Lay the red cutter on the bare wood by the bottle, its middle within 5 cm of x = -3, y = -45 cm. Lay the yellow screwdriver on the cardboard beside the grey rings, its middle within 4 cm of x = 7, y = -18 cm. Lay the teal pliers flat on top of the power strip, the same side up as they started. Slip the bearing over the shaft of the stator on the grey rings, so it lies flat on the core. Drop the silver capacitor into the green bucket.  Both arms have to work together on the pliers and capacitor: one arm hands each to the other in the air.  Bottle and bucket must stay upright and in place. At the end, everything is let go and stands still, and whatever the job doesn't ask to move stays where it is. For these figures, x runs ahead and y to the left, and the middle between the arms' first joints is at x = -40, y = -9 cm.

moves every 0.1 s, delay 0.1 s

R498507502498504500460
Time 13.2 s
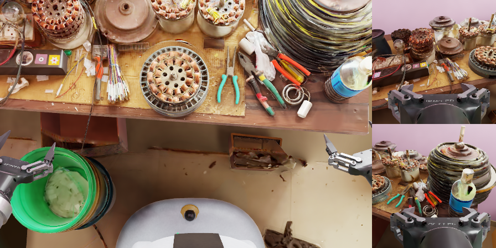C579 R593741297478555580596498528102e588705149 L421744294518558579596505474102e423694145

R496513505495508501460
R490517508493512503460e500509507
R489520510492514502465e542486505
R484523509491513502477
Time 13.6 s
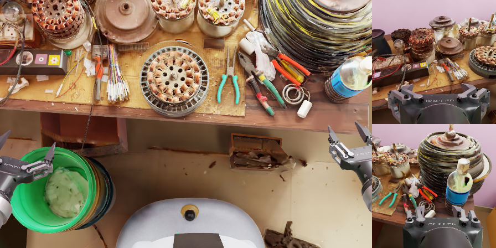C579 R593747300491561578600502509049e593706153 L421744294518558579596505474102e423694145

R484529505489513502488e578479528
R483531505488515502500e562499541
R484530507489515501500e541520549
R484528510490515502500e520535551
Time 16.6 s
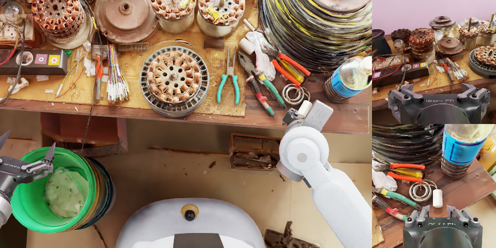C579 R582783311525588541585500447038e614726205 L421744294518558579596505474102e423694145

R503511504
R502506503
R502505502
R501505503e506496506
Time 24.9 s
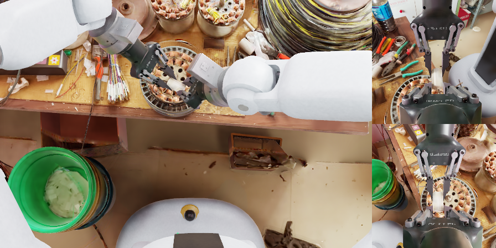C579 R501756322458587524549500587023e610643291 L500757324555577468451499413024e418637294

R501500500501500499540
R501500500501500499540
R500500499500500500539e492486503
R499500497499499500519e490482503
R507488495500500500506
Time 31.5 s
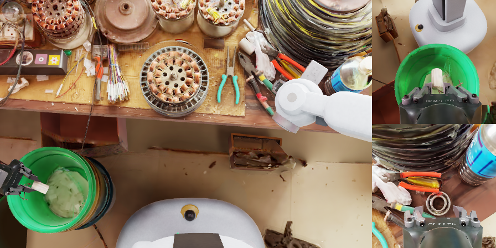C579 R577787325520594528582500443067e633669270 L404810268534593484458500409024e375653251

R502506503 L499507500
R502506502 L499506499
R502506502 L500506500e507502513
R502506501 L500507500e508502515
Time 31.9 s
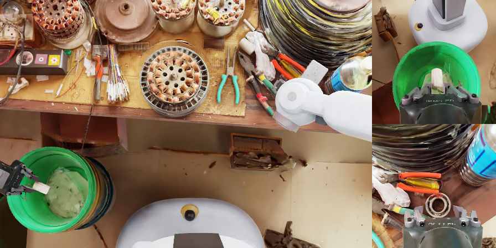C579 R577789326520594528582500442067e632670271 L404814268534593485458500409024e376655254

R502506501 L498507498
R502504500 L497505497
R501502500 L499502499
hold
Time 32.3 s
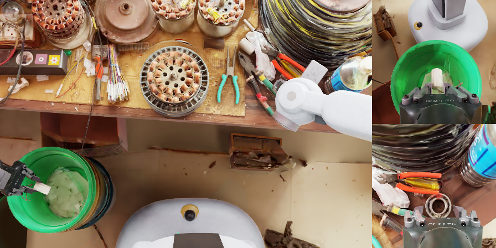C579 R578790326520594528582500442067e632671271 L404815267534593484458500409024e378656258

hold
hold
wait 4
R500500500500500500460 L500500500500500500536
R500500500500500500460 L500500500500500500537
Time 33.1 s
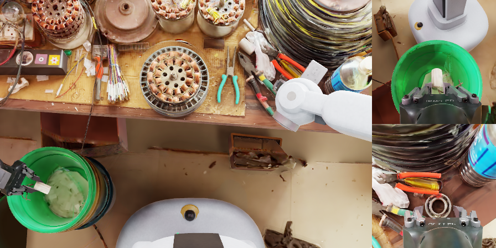C579 R578791326520594528582500442056e632671271 L404815268534593484458500409027e378656258

R500500500500500500460 L500500500500500500531
R500500500500500500460 L500500500500500500513
R500500500500500500460
R500500500500500500460
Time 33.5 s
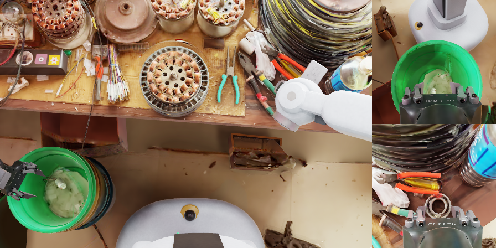C579 R578791326520594528582500443055e632671271 L404815268534593484458500409059e378656258

hold
hold
hold
hold
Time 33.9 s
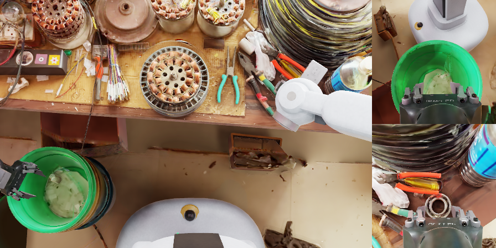C579 R578791326520594528582500443055e632671271 L404815268534593484458500409059e378656258

hold
hold
hold
hold
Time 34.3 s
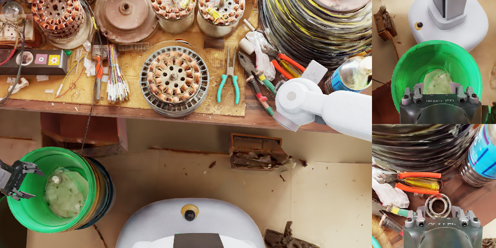C579 R578791326520594528582500443055e632671271 L404815268534593484458500409059e378655257

R500491496 L505487503
R500481491 L511474506
R493466494500498500490 L520460510500499498500
R485457498501496500490 L525453509499498498500
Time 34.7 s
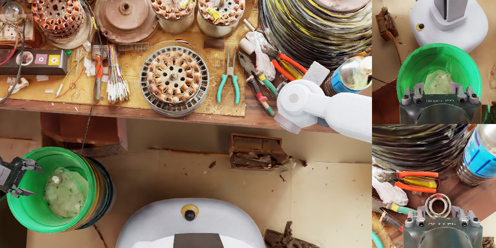C579 R578784323520594527582498443055e633668270 L407806270534593484459499409059e375649252

R470458507501489501490e500491502 L527451511499498498500
R460464511501484501490e494495510 L529450511500499497500
R461474512501486501490 L524458511e491488470
R465480510501488500490 L522466510500499498500e495492480
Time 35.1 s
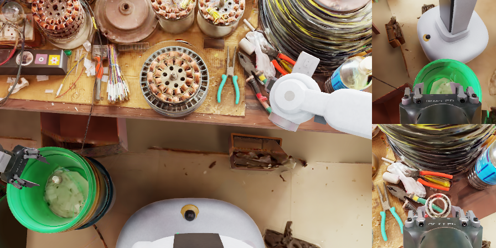C579 R566772326515594530590499457055e633665271 L415789275536592484461499408059e372641241

R469483509500489500490 L520469510
R480489506500494500490 L512481507
R480491507501495500490 L512483507500499499500
R473493507501492500490 L516478509
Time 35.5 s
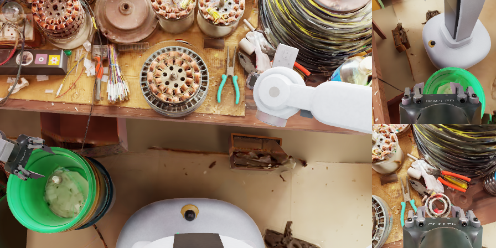C579 R555767328511594532595499469055e628663277 L421778279538591485462500407059e372638237

R466490508501490500490 L520472515500499499500
R480493506500494500490 L513482510
R479495506500495500490 L512485511
R473497507501493500490 L517481514499499499500
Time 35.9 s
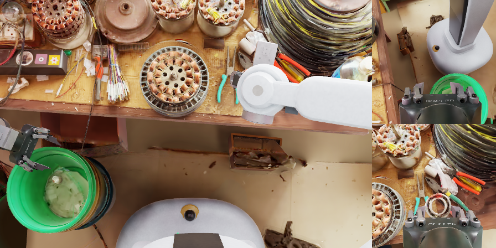C579 R544765330508594533598499480055e621663283 L428769284539591485465499406059e373633239

R465495507501491501490 L522476519
R479496505500495500490 L512486510
R478498505500495500490 L513488512e503498507
R472499506500493500490 L518485517499499499500e506496513
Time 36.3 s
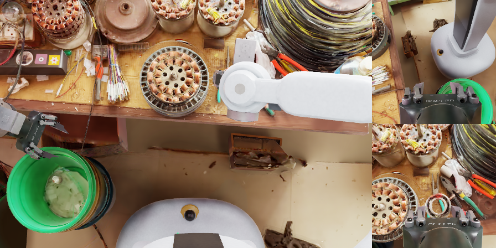C579 R533764331504594534599499490055e614663288 L434762290540590484465499406059e375630243

R465498507501492501490 L522480524
R478499505501496500490 L511489514
R478499504500496500490 L512491514500499500500
R472500505500494500490 L518489519499498499500
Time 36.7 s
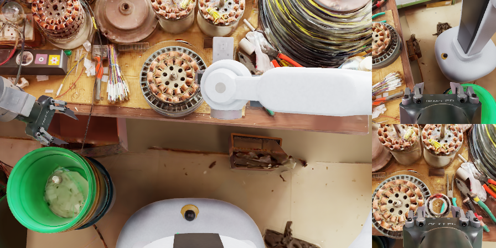C579 R523764332501594534600499498055e608664293 L441756297541590485466500406059e378628248

R465499506500492500490 L522485526
R479499504500495500490 L511492516
R480499505500496501490 L510493515500499500500
R478500505500495500490 L513492516
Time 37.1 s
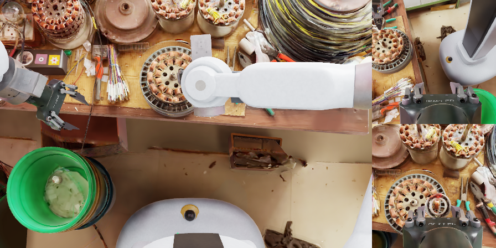C579 R512764333498594534600499507055e599665297 L448752305543589485468499405059e383625256

R475499504501495500490 L515490519500499499500
R481499503501496501490 L511493515
R486499503500497501490 L507496511
R489499503500498500490 L506496509
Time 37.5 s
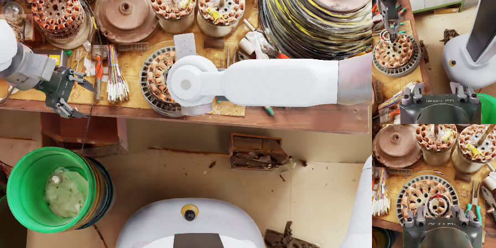C579 R504764334496594534599500514055e594665299 L453748312544589485469500405059e386624261

R489498502500498500490 L505497507
R491499502 L504497506
R493499502500499500490 L503497505
R494499501500498500490 L503498505
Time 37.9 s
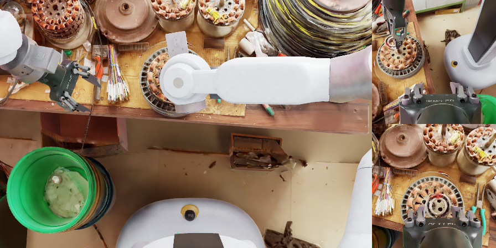C579 R501764335495594534599499516055e591665300 L455747314544589485469500405059e388623263

R493499501 L503498505e500503502
R494499502 L503498504e499503501
R494499502500499501490e499505500 L502498504
R497499501e501505499 L500499502
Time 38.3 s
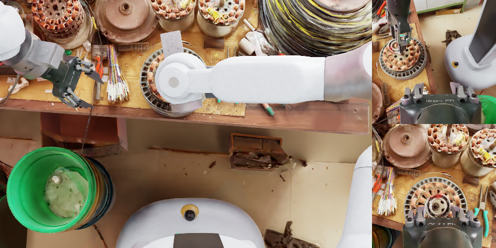C579 R498764335494594534598499519055e589666300 L457746316544589485469500405059e388623264

hold
R501498501
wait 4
R499506500
R498511500
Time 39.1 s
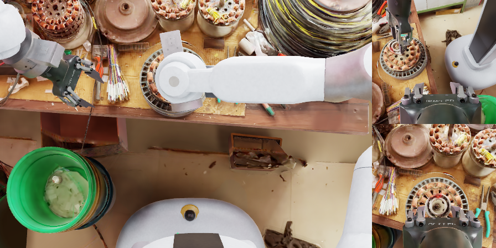C579 R498764335494594534598500519055e589667300 L457746316544589485469500405059e389623264

R498514499
R499510499
R500508499
R499507500
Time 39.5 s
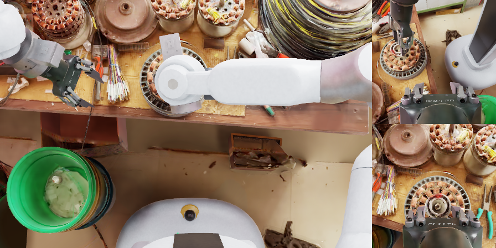C579 R498768335494594534598500519055e589669300 L457746316544589485469500405059e389623264

R499508499
R499508500
R499508499
R500507500
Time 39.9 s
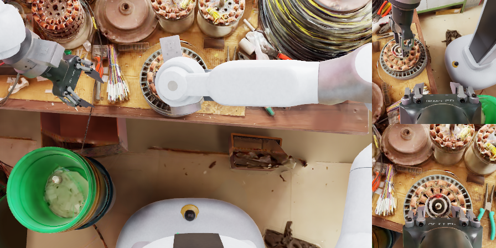C579 R498771335494594534598500519055e588670300 L457746316544589485469500405059e389623264

R499504499
R500502500e500506499
Re500505499
hold
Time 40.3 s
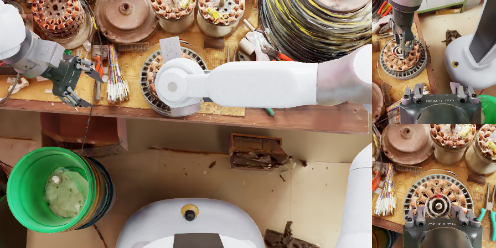C579 R497772335494594534598500519055e588671300 L457746316544589485469500405059e389623264

hold
hold
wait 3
R500500499500500500516
R500500499500500500516
